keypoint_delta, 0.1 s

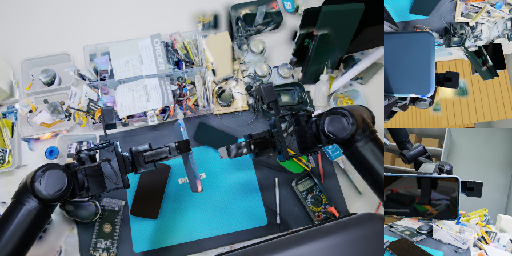R 54 714 136, -97 -1 -26, -6 98 17, 107. L -14 718 152, 94 18 29, 21 -97 -8, 80. Camera 890, 0 96 27, 100 0 0

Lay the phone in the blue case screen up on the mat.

R496503497498501500501502499 L508504504493505497511465499
